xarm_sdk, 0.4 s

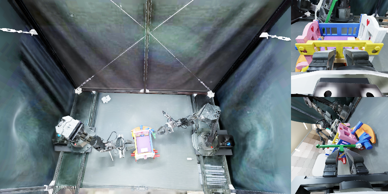R 31 -91 110, -38 92 -9, 45 10 -89, 13. L -48 63 98, 14 -95 -26, -99 -15 0, 16. Camera -262 9 1215, 47 -1 -88, 2 -100 2
right.set_servo_cartesian([30.9, -91.0, 109.7, -96.0, -26.7, 25.4])
right.set_gripper_position(182)
left.set_servo_cartesian([-47.9, 63.1, 98.1, 179.7, -74.8, -81.3])
left.set_gripper_position(215)

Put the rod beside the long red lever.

right.set_servo_cartesian([15.8, -95.0, 99.8, -101.3, -39.9, 28.1])
right.set_gripper_position(0)
left.set_gripper_position(0)
